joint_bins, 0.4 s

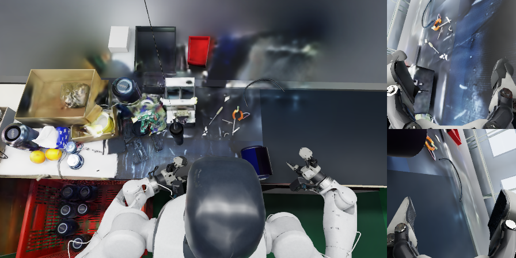R joints -134 -48 132 -106 -114 -16 -57, 311 -385 139, 74 66 -11, 37 -27 89, 95. L joints 127 -52 -88 -136 127 -23 24, 246 82 122, 47 -85 -23, -64 -15 -75, 95. Camera 79 44 1219, 30 1 -95, 2 -100 -1

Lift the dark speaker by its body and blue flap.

130 132 122 132 103 159 116 200 94 120 178 130 179 134 108 199
